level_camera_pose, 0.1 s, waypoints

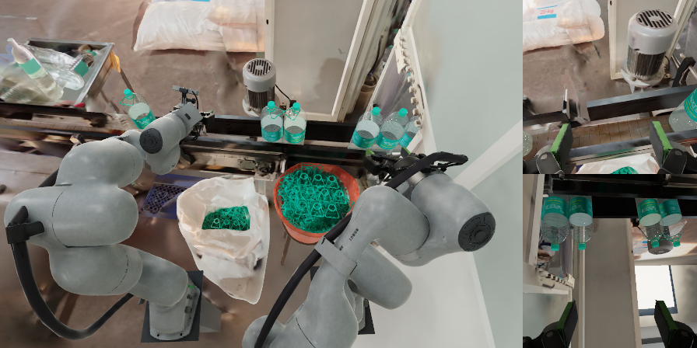R 316 646 441, -7 56 83, -100 -3 -6, 87. L -239 834 764, 21 53 82, 97 0 -24, 88. Camera 1182, -1 86 50, 100 1 0
R579661360493556583400497494087 L440709441521553582597500476088

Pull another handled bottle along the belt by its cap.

L451705441523552582596498474088
